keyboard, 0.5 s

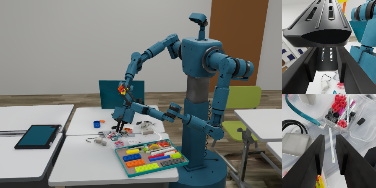R -150 856 1621, -28 83 -49, -87 0 49, 16. L -74 622 1534, -78 -6 63, 55 41 73, 23. Camera 876, 0 34 94, 100 0 0

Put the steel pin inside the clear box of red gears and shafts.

R> d1 r4 x5 L> x23
